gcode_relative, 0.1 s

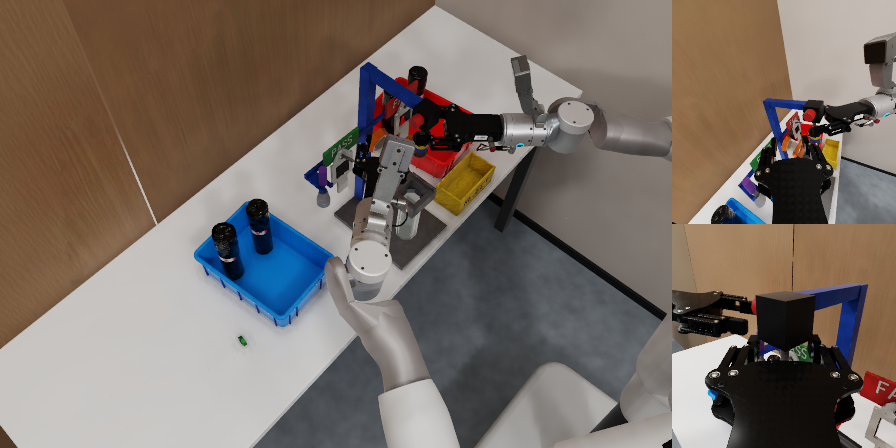R 565 -35 350, 72 69 3, 69 -72 1, 48. L 580 46 360, 56 -82 -10, -82 -55 -14, 48. Camera 168 610 1183, 37 -40 -84, -73 -68 0

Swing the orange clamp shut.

T1 G91 G1 X-6.7 Y-6.6 Z-0.1 A0.5 B0.0 C0.1 S70.0
T2 G91 G1 X-0.6 Y0.2 Z-8.0 A3.7 B-1.0 C-1.7 S48.0
